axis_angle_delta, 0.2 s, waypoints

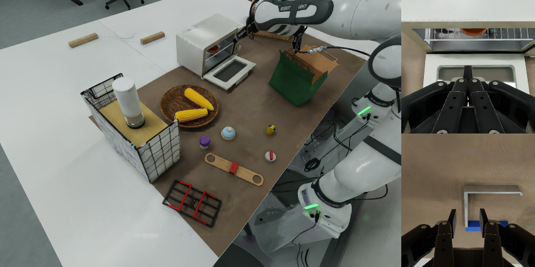R 538 -345 49, -43 -7 -90, 18 -98 -1, 35. L 718 146 219, 56 2 -83, 4 -100 1, 0. Camera 241 956 716, 35 -45 -82, -73 -68 6

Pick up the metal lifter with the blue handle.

right position: -0.5 0.1 -1.2; rotation: 0.16 -0.97 -0.20 0.9; gripper: 3.4
left position: -1.0 0.7 2.0; rotation: 0.60 0.69 0.41 1.2
